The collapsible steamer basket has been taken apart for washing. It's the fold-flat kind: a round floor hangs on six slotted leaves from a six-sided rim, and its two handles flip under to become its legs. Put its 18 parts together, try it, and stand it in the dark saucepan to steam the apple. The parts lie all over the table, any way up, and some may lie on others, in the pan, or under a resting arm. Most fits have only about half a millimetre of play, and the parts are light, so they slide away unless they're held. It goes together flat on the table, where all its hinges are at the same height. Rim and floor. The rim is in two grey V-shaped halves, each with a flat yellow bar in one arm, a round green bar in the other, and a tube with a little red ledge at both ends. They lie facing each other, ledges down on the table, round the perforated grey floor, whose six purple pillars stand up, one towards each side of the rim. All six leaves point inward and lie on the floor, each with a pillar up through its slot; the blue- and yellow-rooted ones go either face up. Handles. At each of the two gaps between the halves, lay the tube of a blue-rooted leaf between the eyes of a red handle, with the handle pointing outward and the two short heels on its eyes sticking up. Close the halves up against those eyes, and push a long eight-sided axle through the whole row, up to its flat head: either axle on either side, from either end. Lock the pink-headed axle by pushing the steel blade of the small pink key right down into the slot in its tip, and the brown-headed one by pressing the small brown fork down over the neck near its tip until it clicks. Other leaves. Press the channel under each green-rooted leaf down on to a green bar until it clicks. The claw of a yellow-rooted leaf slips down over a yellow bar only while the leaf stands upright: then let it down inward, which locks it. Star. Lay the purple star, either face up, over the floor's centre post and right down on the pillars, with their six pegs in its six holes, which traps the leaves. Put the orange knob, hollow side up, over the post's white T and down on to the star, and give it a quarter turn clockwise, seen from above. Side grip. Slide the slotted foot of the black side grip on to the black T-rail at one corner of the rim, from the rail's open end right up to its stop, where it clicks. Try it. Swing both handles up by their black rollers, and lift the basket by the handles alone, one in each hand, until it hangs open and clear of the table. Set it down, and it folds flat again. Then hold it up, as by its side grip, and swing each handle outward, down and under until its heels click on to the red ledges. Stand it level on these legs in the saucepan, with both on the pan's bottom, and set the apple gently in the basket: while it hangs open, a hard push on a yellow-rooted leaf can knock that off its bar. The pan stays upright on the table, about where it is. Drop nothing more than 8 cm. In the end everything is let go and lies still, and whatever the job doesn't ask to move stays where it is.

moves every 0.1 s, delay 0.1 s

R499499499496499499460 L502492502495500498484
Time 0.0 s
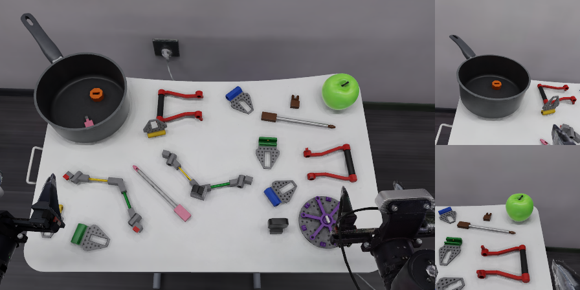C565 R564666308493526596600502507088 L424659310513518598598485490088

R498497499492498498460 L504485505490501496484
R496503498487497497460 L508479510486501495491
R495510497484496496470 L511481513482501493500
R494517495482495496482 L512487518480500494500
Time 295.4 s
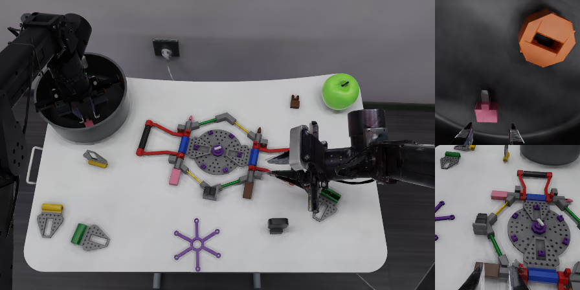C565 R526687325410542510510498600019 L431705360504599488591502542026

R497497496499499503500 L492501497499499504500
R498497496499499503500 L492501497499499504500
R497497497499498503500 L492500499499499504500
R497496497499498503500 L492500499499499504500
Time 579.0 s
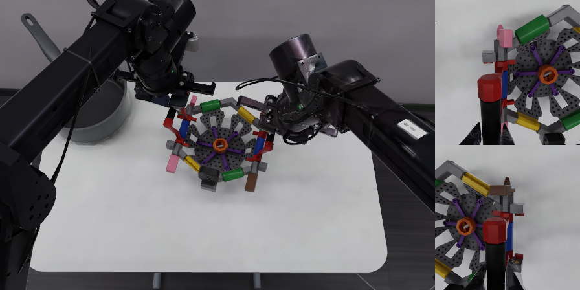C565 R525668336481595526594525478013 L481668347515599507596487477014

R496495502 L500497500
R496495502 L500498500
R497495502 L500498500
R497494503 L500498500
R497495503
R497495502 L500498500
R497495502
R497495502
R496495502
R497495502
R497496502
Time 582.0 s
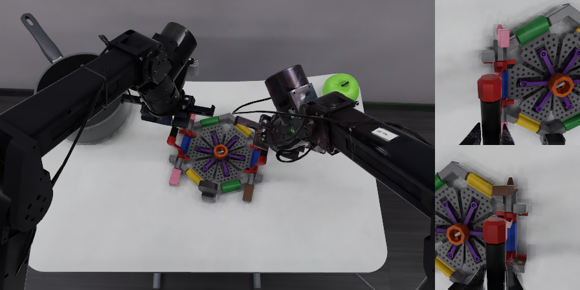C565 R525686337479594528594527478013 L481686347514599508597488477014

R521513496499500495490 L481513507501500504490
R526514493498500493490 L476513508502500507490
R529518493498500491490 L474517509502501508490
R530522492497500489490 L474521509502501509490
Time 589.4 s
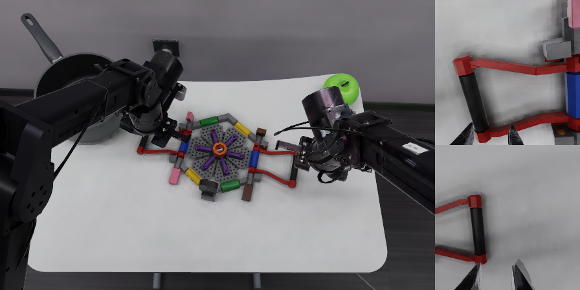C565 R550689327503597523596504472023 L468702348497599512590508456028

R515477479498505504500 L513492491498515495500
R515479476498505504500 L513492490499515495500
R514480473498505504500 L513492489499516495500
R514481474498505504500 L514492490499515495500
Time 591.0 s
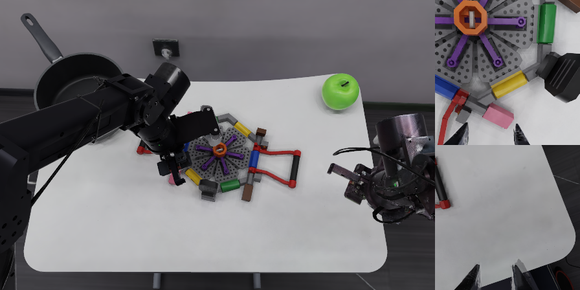C565 R563675306497598521590511457023 L485693329529596498523491403032

L517490483503522490500
L512493488502515492500
L510493489502513493500
L510493489503513493500
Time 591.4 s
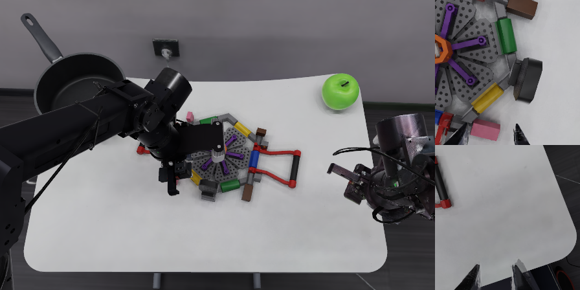C565 R563675306497598521590512457023 L489692325536593494503493400032

L511492488502513492500
L509494492501509494500
L508496493501508495500
L508497492502508495500
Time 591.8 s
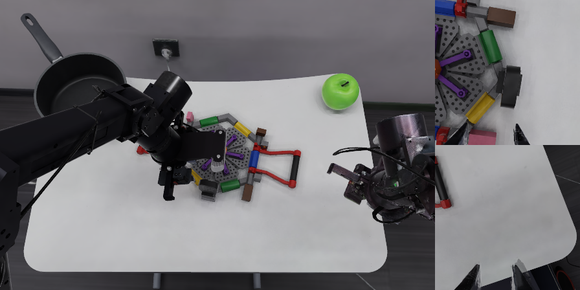C565 R563675306497598521590512457023 L491691322540591492491496401032

L509497490502509494500
L509496491502509493500
L508496492501509493500
L507496495501506495500
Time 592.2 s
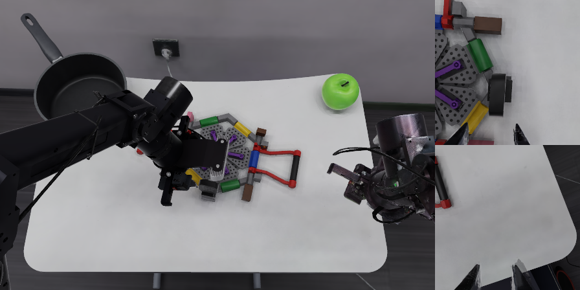C565 R563675306497598521590512457023 L492691319543590490481498402032

L505496497500503497500
L504496497500502497500
L504496497500502497500
L504496497
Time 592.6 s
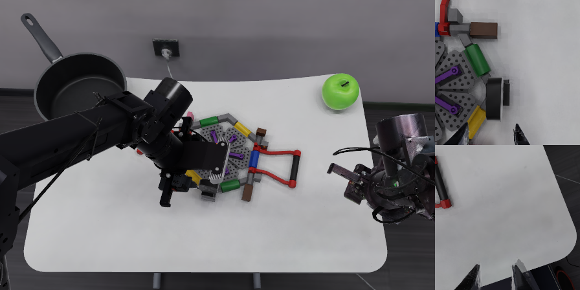C565 R563675306497598521590512457023 L493691319544589490479499402032

L504496498
L504496497
L504496497
L504496498
L504496498
L504496498
L504496498
L504496498
L503497498
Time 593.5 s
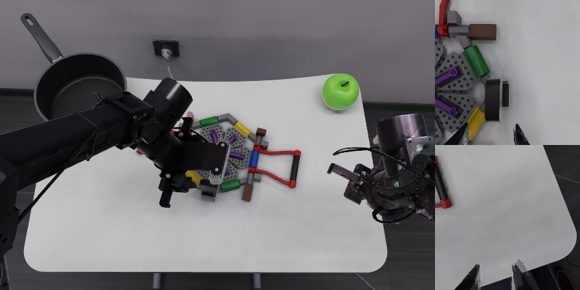C565 R563675306497598521590512457023 L493690319545589489478499402032

L502498499
L501499499
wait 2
L506508498499500500500
L509515498
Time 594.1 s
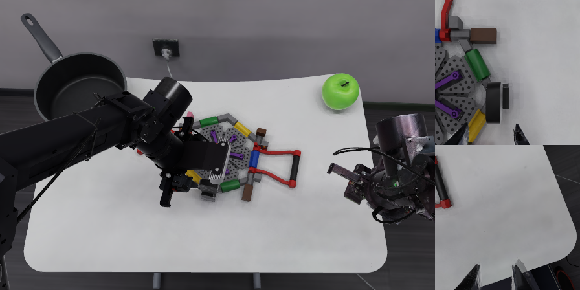C565 R563675306497598521590512457023 L494690319546588490477500403032

L510519498499499501500
L506515499
L505513500
L503512500
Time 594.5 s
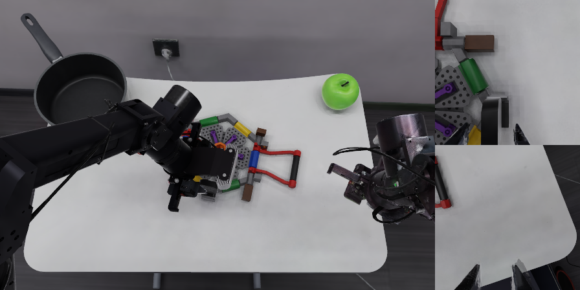C565 R563675306497598521590512457023 L498695318546588489477500403032

L503512499
L502511500
L501510500
L501510500
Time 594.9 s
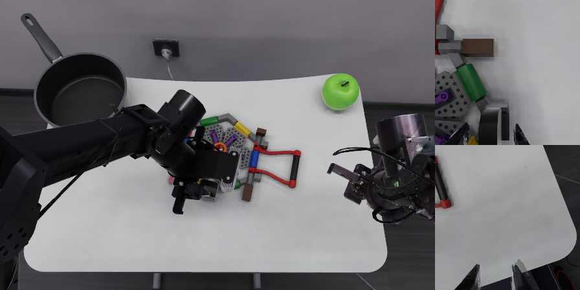C565 R563675306497598521590512457023 L499698318546588489477500403032

L501510500
L501509500
L499507501
L499505501
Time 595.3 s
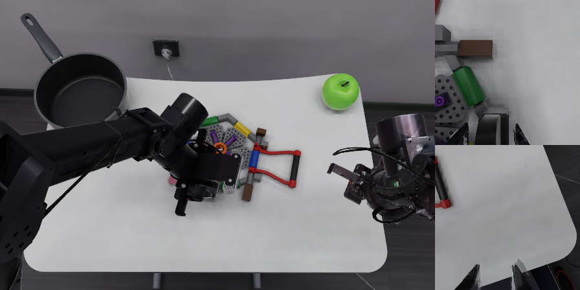C565 R563675306497598521590512457023 L500699318547588489477500403032

L498505501
L498505501
L498505501500499502468
L498504500500499502468
L498504500500499502481
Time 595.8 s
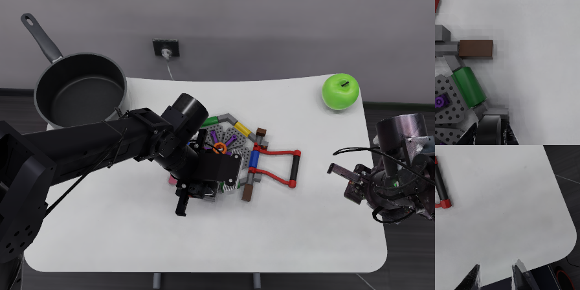C565 R563675306497598521590512457023 L500699318546588489477500403012

L498504501500499502489
L498504501500499502489
L498504501500499502489
L498504501
L498504500
L498504501
L498504501
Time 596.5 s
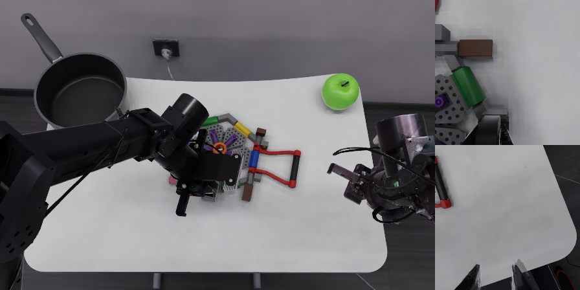C565 R563675306497598521590512457023 L500699318546588489477500403012

L498504501
L498503501
L498504501
L498504500
L498504501
L498504501
L498504500
L498504501
L498504501
L498503501
L498503501
L498504500
L498504501
L498504501
L498503501
L498503501
L498504501
L498504501
L498503501
L498504500
L498504501
R496499505502497501511 L498488501
R493498511503494502511 L498474500
R490497515504492503506 L498462499
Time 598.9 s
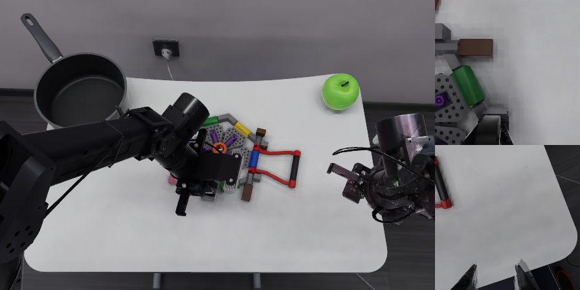C565 R562675307496598521590513459033 L499697317544589489477499403012

R493497511504494502500 L500470500
R491498513505492502500 L502469501
R488499518506489503500 L502464501
R485499523507486504500 L502454501
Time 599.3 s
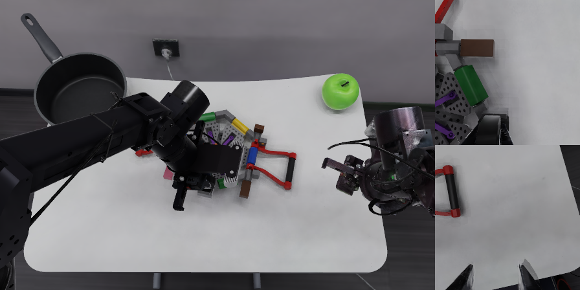C565 R559675312490596525593518469033 L498687317542590487479496402012

R489498516505490502500 L503467502502500497490
R487498519507488503500 L501470504501500497490
R482499525510485504500 L499466506501500497490
R479498527511483504500 L492459509503499496490
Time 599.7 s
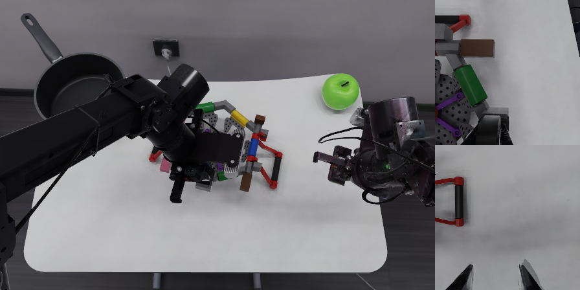C565 R554675319482594530596523484033 L497677317542590487480495402012

R481497525511484503500 L486457510504499496490
R484497521510486503500 L485460509503499496490
R484497520510486502500 L482463508503499496490
R483496520510486502500 L478464506503499495490
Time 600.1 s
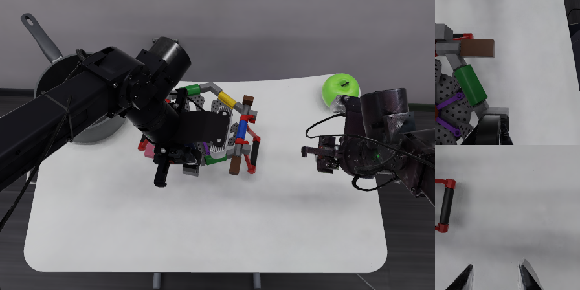C565 R549675326473589536596527504033 L490665320542590490483496401012

R483496520510487502500 L479465505504499495490
R483496519510487503500 L479466504505499495490
R482496519511486503500 L476468503505499495490
R483496517511487502500 L476469502504499495490
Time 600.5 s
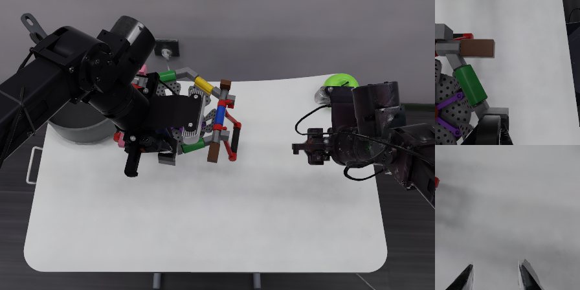C565 R543675332465585540594528521033 L480656321543590493487498401012

R483495517511487502500 L475471500504498495490
R483495517511486502500 L473472498505498495490
R483495516511487502500 L475474497505498495490
R483494516512487502500 L474480494504498495490
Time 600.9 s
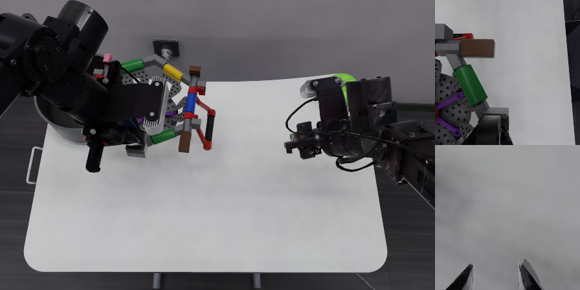C565 R538675338457579544589527538033 L467648320544590498493501400012

R482494516512486501500 L472484492504498495490
R483494514511487501500 L473485491504498495490
R483494514512487502500 L478499492505499495490
R481494514513486502500 L482513492506499495490
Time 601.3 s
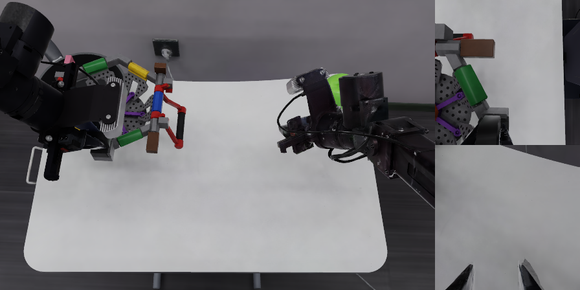C565 R533675342450574546582522553033 L455646316545589502499503400012

R483494513512488501500 L489515495505500495490
R482492513514487501500 L498502502506501495490
R479492514516484502500 L505493507507502495490
R477492514518482502500 L507490506506502495490
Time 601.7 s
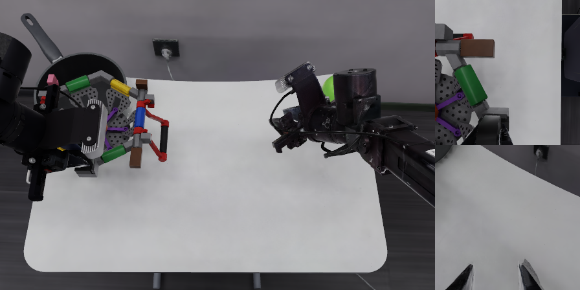C565 R527675347442566548572514568033 L451652313545589504501503400012

R477492513518483501500 L507492504504502495490
R478491512519483501500 L506492503504502495490
R478491511519483501500 L506492503504502495490
R478491509520483501500 L506492504504502496490
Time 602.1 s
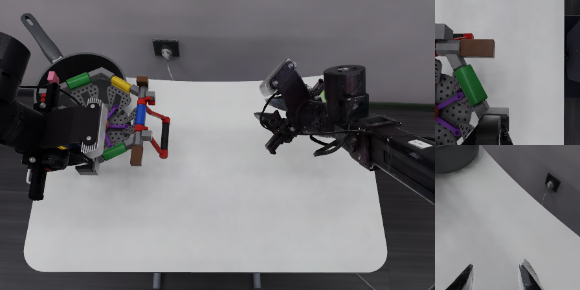C565 R520674351432556547557500582033 L451652313545589504501504400012

R478492508520484501500 L506492504504502496490
R479492507520484501500 L506492504504502496490
R480492506520485501500 L506492504504502496490
R480491504521485501500 L506492504504502496490
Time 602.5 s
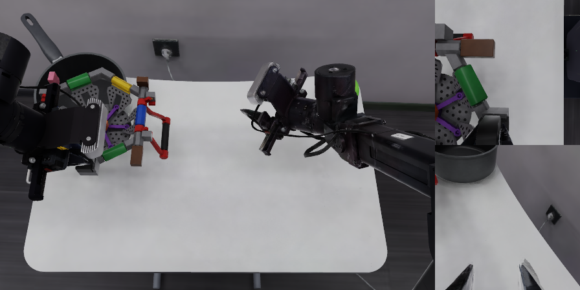C565 R514674353424546545542482589033 L451652313545589504501504400012

R480492502521485501500 L506492504504502496490
R480492501521485501500 L506492504504502496490
R481493500521485501500 L505493504503501496490
R482493499521486501500 L503495503503501497490
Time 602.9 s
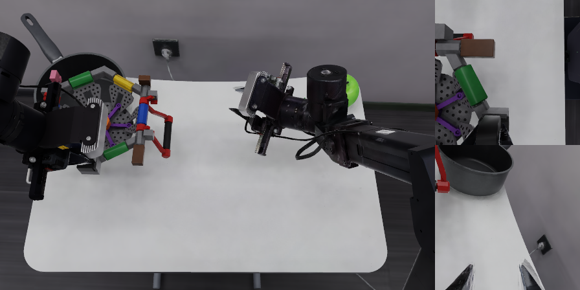C565 R507674354416536541526461588033 L452651314548588505500506400012

R483493498521486501500 L501497502
R484493496522487501500 L501498501
R484494495522487501500
R485495494522487501500
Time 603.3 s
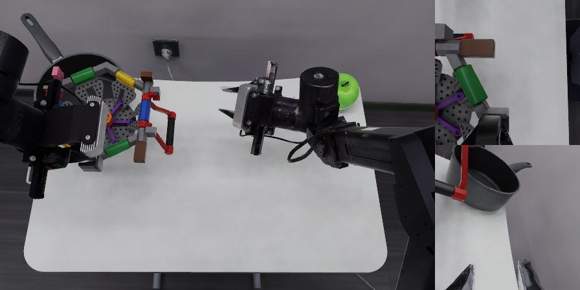C565 R502673354410526535514441579033 L452650314548587506499507400012

R485497492521487501500
R486496491522488501500
R486497491522488501500
R487497490522488502500
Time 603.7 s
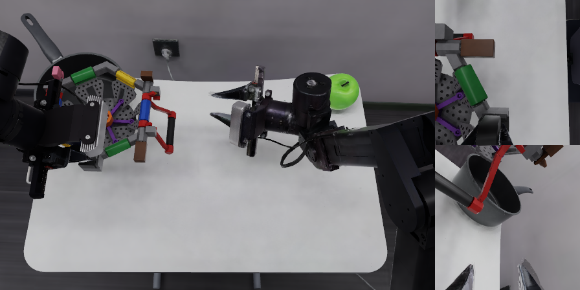C565 R497674351405518527504423564033 L452650314548587506499507400012

R488498489522488502500
R489499488523489502500
R489500487523489502500
R490501486522489502500
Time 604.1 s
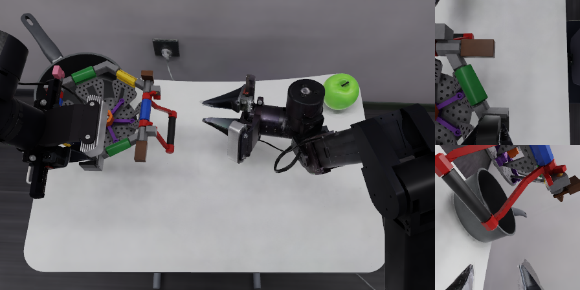C565 R494676348402510518499410543033 L453650314549587506499507400012

R491501485522490502500
R492502485522490503500
R493502486520491503500
R495501488516493502500
